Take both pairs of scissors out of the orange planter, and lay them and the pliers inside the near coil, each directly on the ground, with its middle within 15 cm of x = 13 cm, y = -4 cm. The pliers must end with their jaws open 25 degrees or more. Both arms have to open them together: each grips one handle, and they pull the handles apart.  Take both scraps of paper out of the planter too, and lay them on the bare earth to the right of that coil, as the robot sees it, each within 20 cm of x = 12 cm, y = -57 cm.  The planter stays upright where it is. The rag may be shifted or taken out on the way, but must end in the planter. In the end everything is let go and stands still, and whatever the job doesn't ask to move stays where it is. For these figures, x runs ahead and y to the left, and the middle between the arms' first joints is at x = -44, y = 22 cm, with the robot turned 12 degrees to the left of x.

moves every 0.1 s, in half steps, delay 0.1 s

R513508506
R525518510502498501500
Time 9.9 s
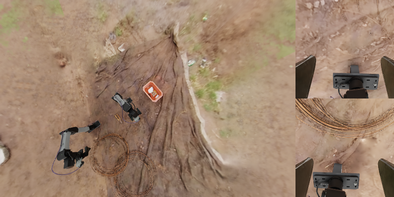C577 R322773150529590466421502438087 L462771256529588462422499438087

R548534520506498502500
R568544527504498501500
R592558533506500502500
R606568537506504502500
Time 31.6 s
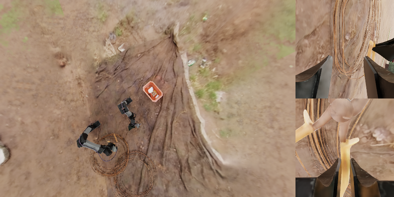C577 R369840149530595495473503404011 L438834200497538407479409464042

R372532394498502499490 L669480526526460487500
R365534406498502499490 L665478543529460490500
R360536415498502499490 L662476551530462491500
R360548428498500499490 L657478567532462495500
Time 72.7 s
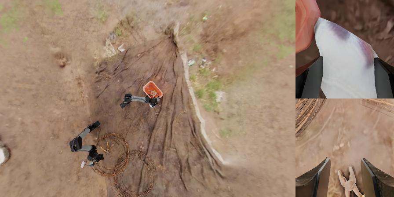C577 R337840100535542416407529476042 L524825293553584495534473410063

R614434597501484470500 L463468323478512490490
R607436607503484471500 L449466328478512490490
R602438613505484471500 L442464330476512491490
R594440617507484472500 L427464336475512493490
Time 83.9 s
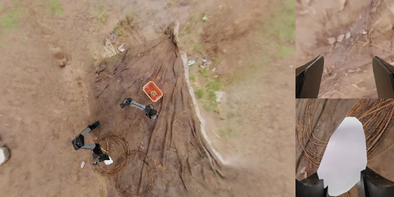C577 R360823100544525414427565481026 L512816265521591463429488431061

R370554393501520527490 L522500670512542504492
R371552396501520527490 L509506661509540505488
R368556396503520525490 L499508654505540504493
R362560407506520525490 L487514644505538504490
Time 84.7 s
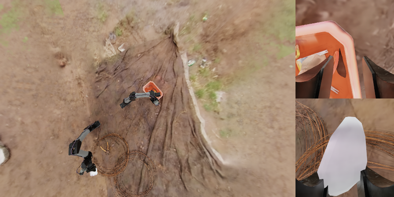C577 R316826069512523403417555503026 L523818311521591464414499449037

R334564464511522524490 L466522596496526502500
R330566481512520523490 L465520585496524502500
R330566488514520521490 L463520575495522503500
R330566497514518521490 L464518564495520503500
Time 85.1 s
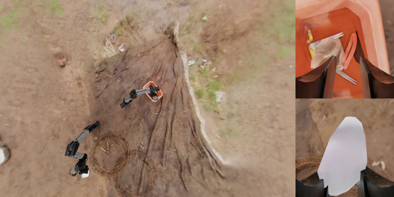C577 R288828063494524403415549517026 L523821329523590462410504456032

R330562497514518521490 L465518556493518505500
R334562499515518520490 L464516548493516505500
R334560499515518520490 L465514541492514507500
R332564501516518518490 L464512532492514509500
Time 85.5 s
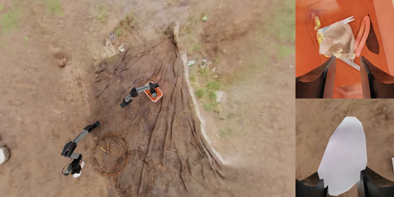C577 R255830063475523406416543533026 L523824341525589461408509462032

R331568502517518517490 L464510525492512509500
R334576505519518515490 L462508508493510512500
R336582506519518515490 L460506496492506514500
R377618506518512512490 L462502490492504514500
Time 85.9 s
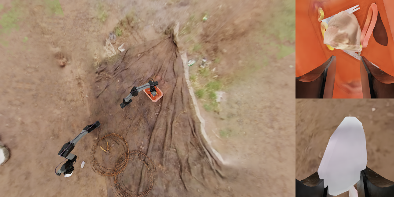C577 R229831062462521410418538544026 L523825346525588461407511466032

R415652506519506508490 L465502490492502514500
R464670507519498505490 L465502490490502515500
R488658506513496506490 L463502488490502515500
R500614500507494508490 L466502491492500514500
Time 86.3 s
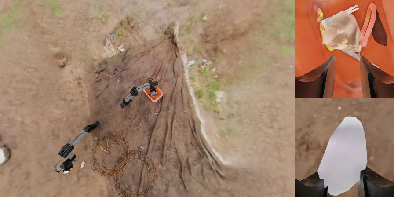C577 R215850064455527415422534552026 L522825345524588460406510467032

R501574493500492510490 L471504492494500513500
R499552489497494510490 L478504492495500509500
R499550492497494510490 L487504494497500507500
R503548497501494508490 L493502497
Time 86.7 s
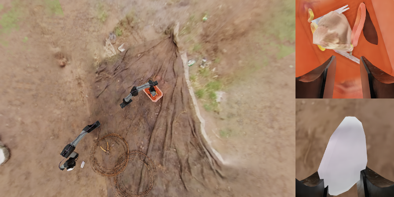C577 R214859064455527415422533552026 L519825345520588457406505467032

R503548503504494508490
R503540503505494507490
R503534500504494508490
R503536500505494507540 L504498501
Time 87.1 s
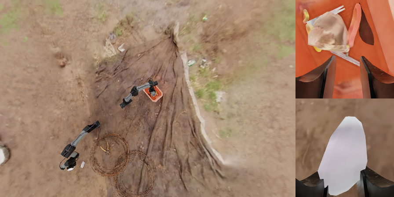C577 R214861064455526415421533552026 L518826344518588456406503467032

R503536500505494507540 L503498503
R505536504505494504534
R505526504505496504500
R502510501
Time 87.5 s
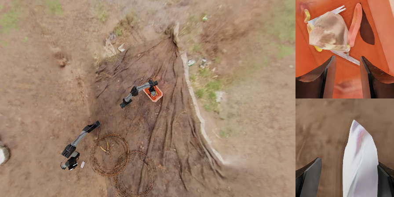C577 R215865064456527414420531551064 L518825344519588457406503467032

R501496498
R500494497
R498496499
hold
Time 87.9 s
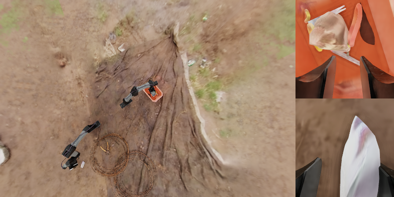C577 R215866064456527414419529551064 L518825344519588457406503467032

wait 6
R507494513 L509516502504500495500
R514492527 L515530504508500493500
R527484555 L513560500507500495500
R537468576 L510578498508500496500
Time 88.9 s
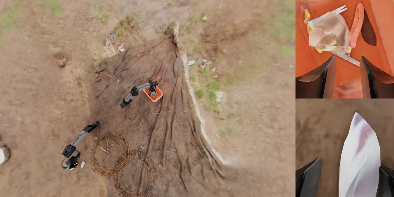C577 R216868066456527414419529551064 L518829344519588457406504467032

R531414564 L508580496508500496500
R523380544 L507578498508500496500
R518346512489498504500 L508560499507500495500
R521336496489496504500 L507552498505500497500
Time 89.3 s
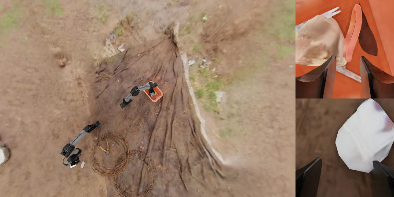C577 R221861076457530415419529551064 L517841344518588456406502467032

R547382486496492499500 L503548497
R577440487507486495500 L499550494503500503500
R600498488515482491500 L495542493
R604524492518482491500 L493530492
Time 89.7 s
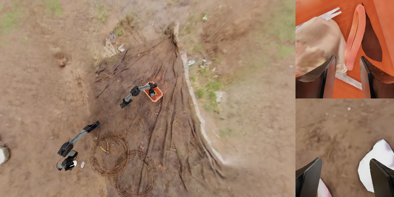C577 R225839071459519411416530545064 L518847344519588457406504467032

R588522496515484491500 L493520492
R571512498511488493500 L493516492
R556506501509490495500 L495512493
R550504502508492496500 L495512493
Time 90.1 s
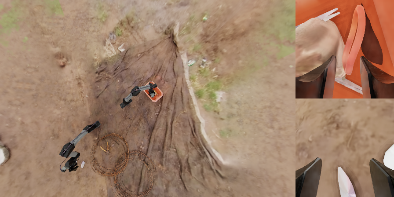C577 R237841067467523408413530539064 L517848344518588457406503467032

R538504507508494496500 L496510492
R525504510508496496500 L496510492
R517502514508498496500 L498506493503500503468
R514504514508500496500 L501502496503500503468
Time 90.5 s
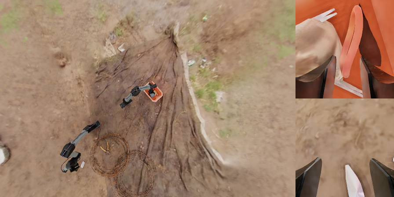C577 R241841066469523408412530537064 L517850344518588457406503467024

R514504514508500496500 L501498496502500501484
R514504514508498496500 L490500497501498506487
R513500513507500495500 L490500497501498506487
R508492506 L490500497501498506487
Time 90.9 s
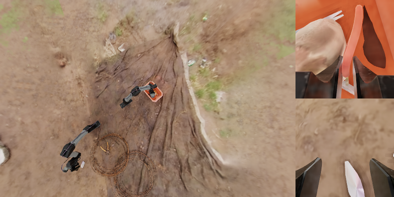C577 R242843068470527408412529538064 L518850343520588458406505467013

R504488501 L490500497501498506490
R502494501 L490500497501498506490
L490500497501498506490
R499506502 L490500497501498506490
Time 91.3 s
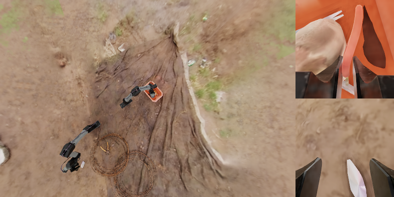C577 R243841068470526408412530537064 L518850343520588458406505467013

L490500497501500506490
L490500497501500506490
L490500497501500506490
R516498503500496500500 L482490506501500506490
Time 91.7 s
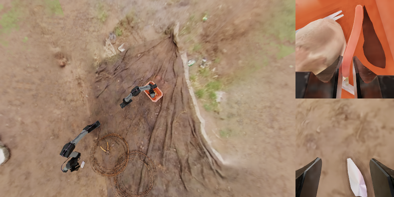C577 R243842068470527408412530537064 L518850343519589458406505467013

R533494506502492501500 L476482514501500506490
R566488514502484501500 L462474531501500506490
R590476516500476503500 L450466547501500506490
R620464520499468504500 L450428542
R640458523499462504500 L456392542
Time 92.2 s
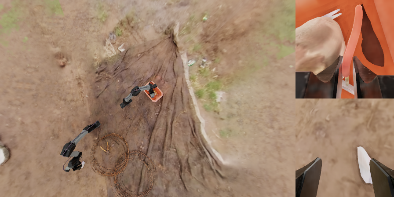C577 R253842071477530407410530532064 L516849344518589457405504468013

R660458528499456504500 L474350533505500494490
R667460532499454507500 L493316518506502479490
R667466535502452507500 L503296497509508469490
R668472538504452508500 L506288487512512466490
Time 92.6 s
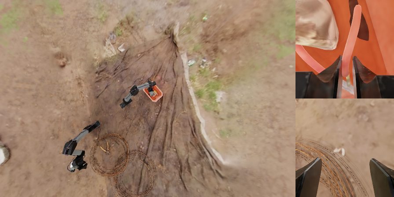C577 R279835075497529404406531512064 L511836349516590459406501465012

R665474543507452508500 L507332431510526472490
R663478549507452508500 L505378379511540480490
R659482564507452508494 L507428329509554489490
R655484576507450508494 L509458307509560492490
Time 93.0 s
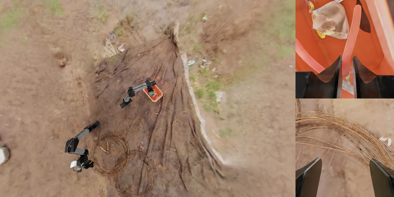C577 R307828081521530407405530489064 L513814339521591464404512475012

R645488591507450511492 L502472316509558492490
R639488602505448509495 L496474333512556489490
R628490616505448509493 L490470340513556484490
R620494625505446509500 L487468341511556480490
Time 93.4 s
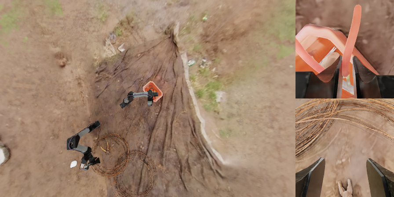C577 R333824095543532416411530465055 L511815307504593464400507507012

R611496636505446509491 L476472342509556479490
R608496641502446510493 L468476343508556478490
R601498646502446510492 L454480347506556477490
R597498647502446510495 L447482349504556475490
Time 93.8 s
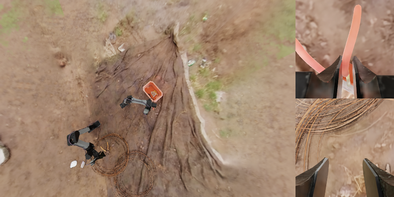C577 R352821117564535431423529443045 L503816279493595471408505538012

R586500652502446510493 L433480356503556474490
R575504658502444510500 L428480360501556473490
R558508667502442510494 L415480370500556474490
R544510672502440510500 L406480375497556475490
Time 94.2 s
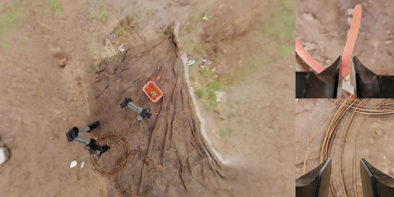C577 R368818142580536453442529424037 L487818256488597480425505566012

R529514675502440510494 L394480386497556475490
R516514677501440511500 L387480391494556475490
R501518671501442511500 L377480404492558475490
R492520663500444510500 L371482411490558477490
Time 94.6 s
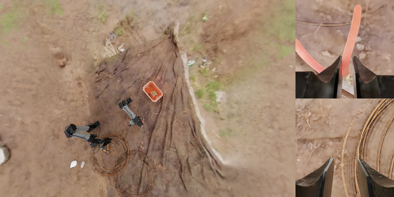C577 R374817170590538479467529410032 L464820238489599489452504588012

R487522646501448508500 L364484429490558477490
R486524635501452508500 L358484437488560477490
R487522618501458508500 L354486452485560477490
R487518608499462507500 L351486462484562479490
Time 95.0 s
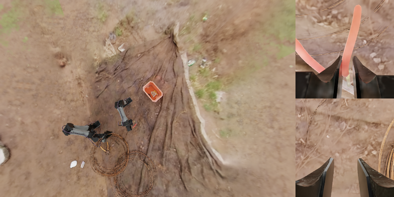C577 R374818196592540506493530405032 L434823229494600496492503600012

R488516591499468507500 L358486475481560482490
R490516576498472506500 L363488485480558484490
R489516558498478506500 L379488497479554485490
R491516547498482506500 L388486502476550488490
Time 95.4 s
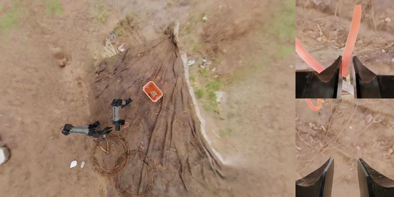C577 R373818209589541519506530405032 L411825230500600497523503597012

R491514527498488506500 L402484503476544491490
R494514513496492505500 L411484502477540494490
R495512503497496503500 L424484498478532495490
R496510502497496503500 L434484496480528496490
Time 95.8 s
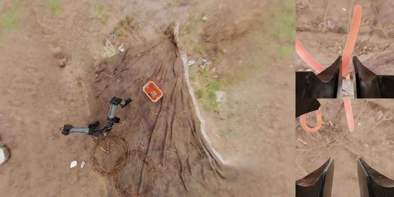C577 R372818213588542523510531405032 L394826235504600494548503587012

R496510502497496503500 L448482491480522499490
R496510502497496503500 L456480488482518501490
R497508503 L473480483483512502490
R497508503 L484478479483506505490
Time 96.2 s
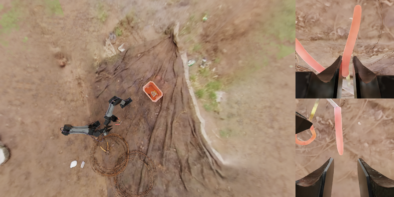C577 R372819213588542523510530405032 L386827238506599491559503581012

R499506502 L492478478485502506490
R499506502 L492478478485502506490
R499506502 L494478479485502506490
R499504502 L494478479485502506490
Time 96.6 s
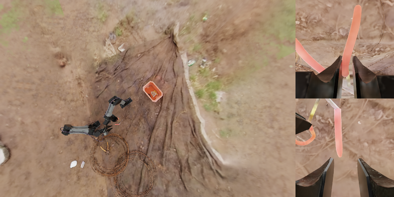C577 R372819213587543524512529405032 L385827238506599490560504580012

R500504500 L494482482488502506490
R500504500 L496488486492502504490
L498496490
L499498494
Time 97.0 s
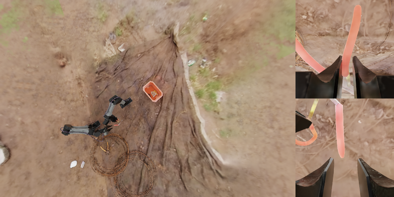C577 R372820213587543524512529405032 L384825236504599485560510580012

L500498497
hold
hold
R519492502497500487500
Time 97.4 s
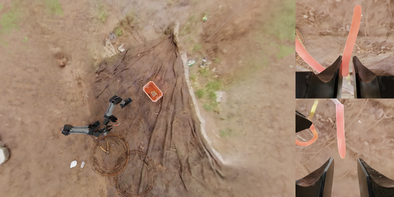C577 R372820213587543524512530405032 L384825235504599485560510580012

R537482505494498475500
R550492512492498468500
R558492514492498462500
R555494511492500468500
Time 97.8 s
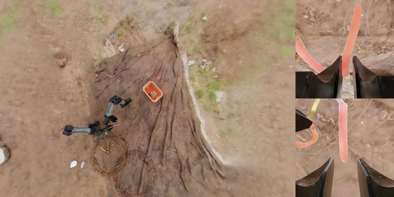C577 R374824216587541527516529406032 L384825235504599485560510579012

R550492505494504472500
R547486499495506478500
R541490500495508483500
R532486495497508487500
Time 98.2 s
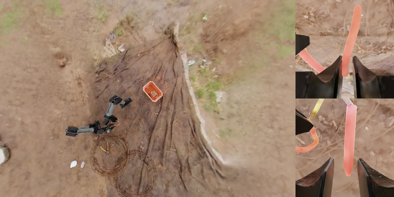C577 R378830220587538530521527406032 L384825235504599485560510579012

R526480490497508487500
R524472486498510486500
R524470486498510486500
R524472486498510486500
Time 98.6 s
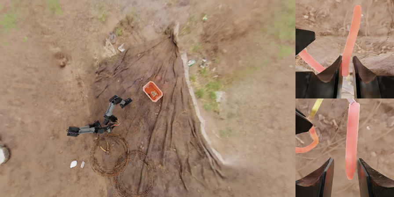C577 R379831221587539531521526406032 L384825235504599485560510579012

R523474488500508487500
R521474486500508487500
R519478489500508490500
R515482491501506493468
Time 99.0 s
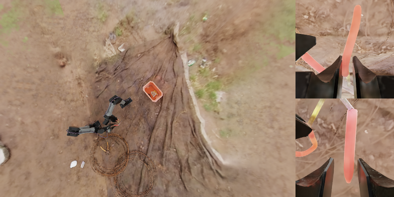C577 R380829220589536529521525405031 L384825235504599485560510579012

R511488493501504496468
R507492498500502497485
R506492502501498498493
R504492501501498498493
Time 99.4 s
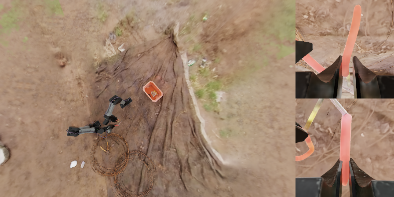C577 R381828219590535526518524405008 L384825235504599484561510579012

R504492501501498498493
R504492501
R504492501
R504494501
R504494501
R502494501
R502496501 L496502499
R502496501 L496502499
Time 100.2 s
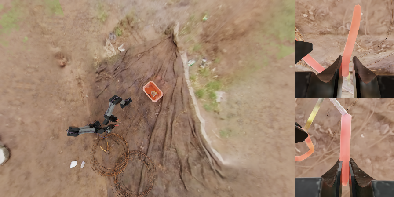C577 R381828219590535526518524405008 L385824235505599484561510579012

R500496503 L497502497
R500496503 L497502497
R500496503 L497502497
R500496503 L497502497
R500496503 L497502497
L497502497
L496500499
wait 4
